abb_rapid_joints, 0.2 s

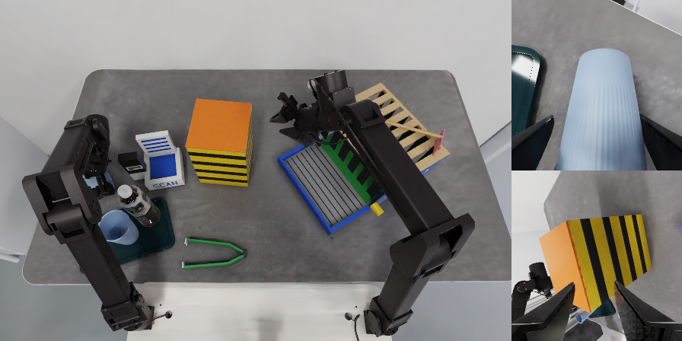R joints 23 108 108 -49 -30 58, 428 -39 259, 31 68 -66, -29 -60 -75, 42. L joints 17 125 97 -66 -27 -103, 355 493 44, -24 40 -88, 87 49 -1, 88. Camera 2 8 893, 43 1 -90, 2 -100 0
T_ROB_R: MoveAbsJ [23.5,107.7,108.3,-49.3,-29.6,57.8], vmax, fine, tool0;
T_ROB_R: g_MoveTo 41.6;
T_ROB_L: MoveAbsJ [17.0,124.7,97.0,-66.0,-26.9,-102.9], vmax, fine, tool0;
T_ROB_L: g_MoveTo 87.5;

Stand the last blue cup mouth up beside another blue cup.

T_ROB_R: MoveAbsJ [23.5,107.7,108.3,-49.3,-29.6,57.7], vmax, fine, tool0;
T_ROB_R: g_MoveTo 42.1;
T_ROB_L: MoveAbsJ [17.1,124.5,97.5,-66.2,-28.0,-103.3], vmax, fine, tool0;
T_ROB_L: g_MoveTo 88.8;
